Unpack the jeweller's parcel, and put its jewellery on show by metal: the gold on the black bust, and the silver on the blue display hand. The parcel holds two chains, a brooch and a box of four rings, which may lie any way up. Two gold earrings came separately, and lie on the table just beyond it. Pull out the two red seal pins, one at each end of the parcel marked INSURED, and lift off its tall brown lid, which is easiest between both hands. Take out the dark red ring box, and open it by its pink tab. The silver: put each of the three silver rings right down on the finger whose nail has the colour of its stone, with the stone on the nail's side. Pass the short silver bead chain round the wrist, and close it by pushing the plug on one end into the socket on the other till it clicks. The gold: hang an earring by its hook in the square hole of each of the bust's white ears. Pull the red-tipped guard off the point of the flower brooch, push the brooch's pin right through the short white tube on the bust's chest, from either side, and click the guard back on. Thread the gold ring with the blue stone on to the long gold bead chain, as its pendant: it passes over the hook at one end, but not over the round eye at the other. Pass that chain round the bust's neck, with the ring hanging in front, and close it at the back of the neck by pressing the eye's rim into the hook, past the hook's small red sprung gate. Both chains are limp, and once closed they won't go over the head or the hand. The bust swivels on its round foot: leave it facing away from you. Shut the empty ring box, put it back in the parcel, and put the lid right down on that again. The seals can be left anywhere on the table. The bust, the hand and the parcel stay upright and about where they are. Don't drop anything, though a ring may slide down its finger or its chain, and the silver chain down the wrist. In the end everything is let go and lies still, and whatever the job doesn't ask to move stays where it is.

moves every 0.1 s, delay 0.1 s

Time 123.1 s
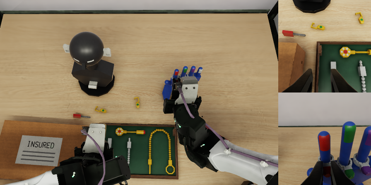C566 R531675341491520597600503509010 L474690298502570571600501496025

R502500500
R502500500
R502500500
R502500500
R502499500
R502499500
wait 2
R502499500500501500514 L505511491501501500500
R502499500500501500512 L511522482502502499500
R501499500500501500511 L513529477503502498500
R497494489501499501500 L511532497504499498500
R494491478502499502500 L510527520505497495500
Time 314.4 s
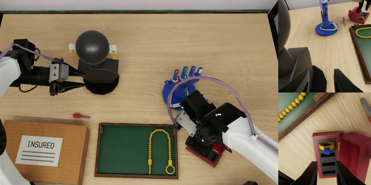C566 R548699298502600503562497578024 L462679339593536503497518402032

L525506474515510512500
L526506474515510512500
L526507475515511512500
L522507478514509511500
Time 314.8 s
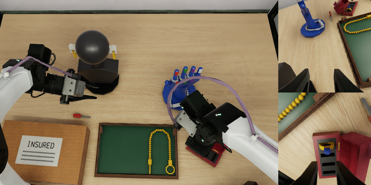C566 R548699298502600503562497578024 L470682331589545497483526405032

L523508478514510512494
L524509477515510513494
L520507481513508511500
L522508479514510512500
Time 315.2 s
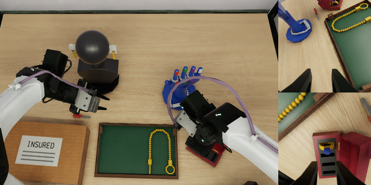C566 R548699298502600503562497578024 L478685322583555490468533411027

L522509479515510512500
L517508485512507510500
L519509482513509511500
L520509482515510513500
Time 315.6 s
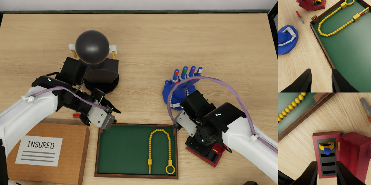C566 R548699298502600503562497578024 L487688313574566485451538421027

L522511479517512515500
L524512476518514516500
L521512479518513516500
L518512484519513516500
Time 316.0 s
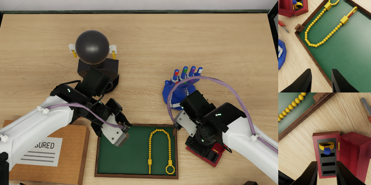C566 R548699298502600503562497578024 L495692303560578483433538436027

L516511487519513515500
L516509490520513515500
L516508492519513515500
L516510493519514516500
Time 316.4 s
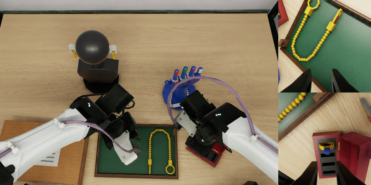C566 R548699298502600502562497578024 L500695295546588487418536455027

L513512494518514516500
L511513494518514517500
L509512495518514517500
L509510496519514516500
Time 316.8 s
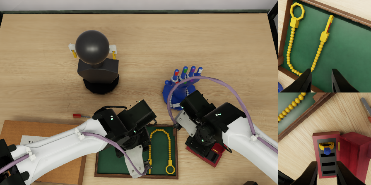C566 R548699298502600503562497578024 L504699291531595492408528472027

L506506501515510512500
L504505502514509511500
L503504503513508510500
L505504503512508510500
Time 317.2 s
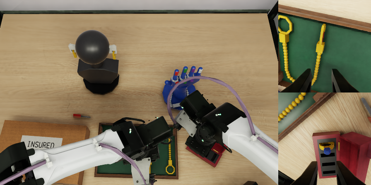C566 R548699298502600502562497578024 L506702288517598502402518489027

L504503502510506507500
L504502503509506507500
L503502504509506506500
L504502503509506507500
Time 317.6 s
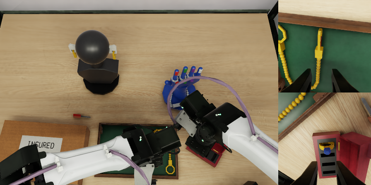C566 R548699298502600503562497578024 L507704286510599507401511497027

L505503502510507507500
L505502501509506506500
L503500504507504504500
L502498507505501502500
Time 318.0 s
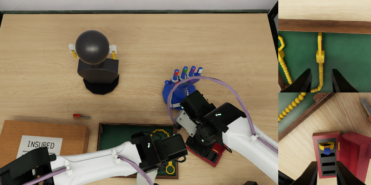C566 R548699298502600502562497578024 L509705284506599512400505505027

L502497508504500501500
L502497508504500500500
L502497507503500500500
L502498506
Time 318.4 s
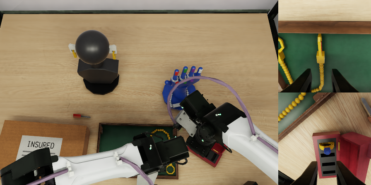C566 R548699298502600502562497578024 L509705285505599514400505506027

L502498504
L501499503
hold
hold
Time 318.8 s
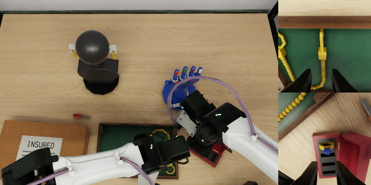C566 R548699298502600502562497578024 L509705286506599515400505506027

hold
R500508502497497498500 L500507499500498501500
R501514503495495497500 L500512497499497502500
R501515503495495496500 L500513497499497502500
R500514504496496497500 L501513496499497502500
R499511505498497498500 L502510496499497501500
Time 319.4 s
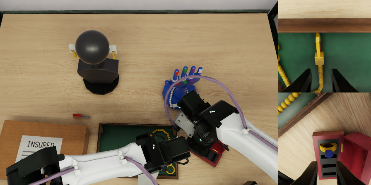C566 R549703297506600496560499580024 L508708286502599514400501505027

R499511505498497498500 L502509496
R499508505 L503507497
R499507505 L504506497500498500500
R499507505499499499500 L504507497
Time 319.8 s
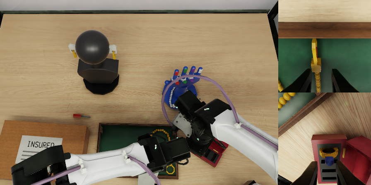C566 R549705297508599494559501581024 L508710286500599514400499505027

R500509504 L504508497
R500510503498499498500 L504507497500498500500
R500507504 L504504497
R500504504 L504503497
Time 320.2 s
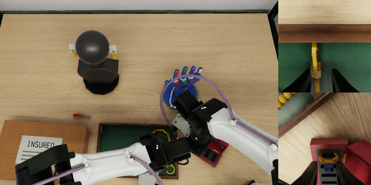C566 R549707298509599492559501581024 L508712286498599513400497504027

R500502503 L505501497
R500501503 L505500497
R501501503 L505500497
R501501503 L504500496
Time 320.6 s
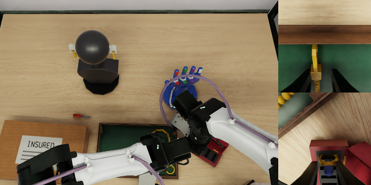C566 R548708298509599492559501581024 L508713286498599513400497504027

R501501503 L504500497
R501501502 L503500498
L502500499
hold
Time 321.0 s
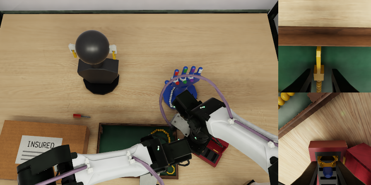C566 R548708298509599492558501581024 L509713285499599513400498502027

hold
hold
hold
R500500500499500500476 L499500500500501500473
R500500500499500500476 L499500500500501500473
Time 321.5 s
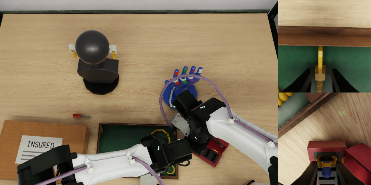C566 R549708299509599492558501581013 L509713285499599514400499502015

R500500500500500500487 L499500499500501500485
R499499500500500500490 L498500499500501500491
R500500500500500500490 L499500499500501500491
R499500500500500500490 L498501500500500500491
R500500499 L498500500
R500499500 L498501499
R500500500 L498500499
R499500500 L498500499
R500500499 L498500499
R500500500 L498500499
R500500500 L498501499
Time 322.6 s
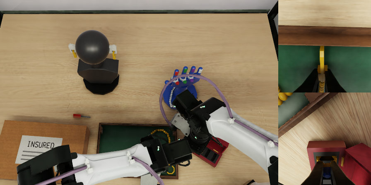C566 R549708299509599492558501581010 L509713285500599514400500502010

R500500500 L498501499
R500499500 L498501499
L498501499
R500500500
R499488500503500502490 L498487501499499497490
R499477500507500505490 L498474503499498494490
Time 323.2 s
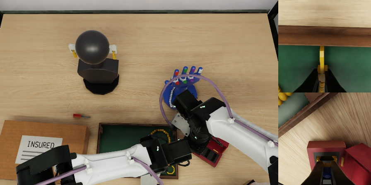C566 R549708299509599492558501581010 L509713285500599514400500502010

R496465501511498510490 L498471506495494489490
R492455502515497515490 L500470509491489485490
R485462503513494520490 L499477511487485483490
R481473502509492522490 L499484509484483483490
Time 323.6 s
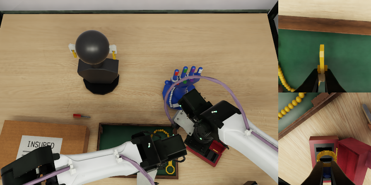C566 R547697300498600507557495582010 L506706287507599510400508495010

R476483502505490524490 L503487506482483481490
R473488502504488525490 L507486505482483479490
R470488503506487527490 L509483506482483478490
R468487503507487528490 L511481507483483478490
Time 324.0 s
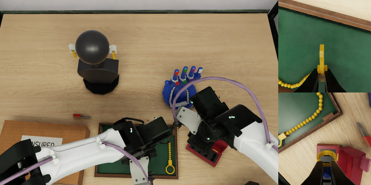C566 R543693301481598509552502585010 L503706289516599499404516479010

R466484504508487529490 L512480507482483477490
R465482505509487530490 L512480507482483477491
R465482506509486531490 L511480507482483477490
R466481506510486531490 L511479508482483477490
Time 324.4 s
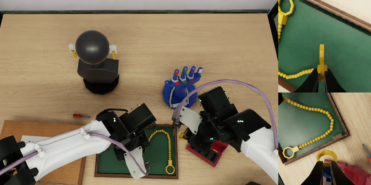C566 R537690301459591511543509590010 L502704291531594490412525459010

R465479506510486531490 L512477508483484476491
R465477505511485531490 L512476509483484476491
R465474505511485532490 L512475510483484476490
R466473505512485532490 L512474511483484475490
